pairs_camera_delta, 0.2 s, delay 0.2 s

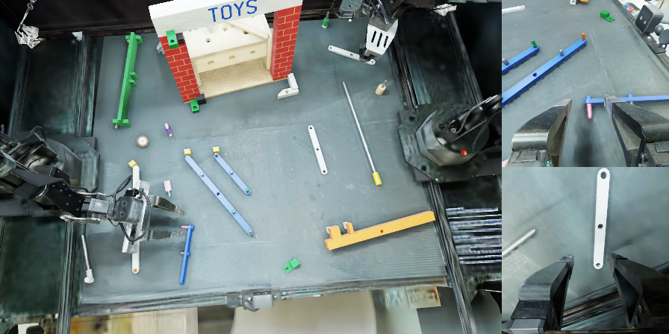R 300 -300 912, -15 26 96, 37 -88 29, 39. L -159 126 778, 90 22 38, -10 94 -32, 35. Camera 818, -1 -32 -95

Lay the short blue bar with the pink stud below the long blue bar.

R: position x=+4 y=-11 z=+7 rotation rx=+0.0 ry=+0.5 rz=+1.4 grip=+1 | L: position x=+0 y=+0 z=+0 grip=+1
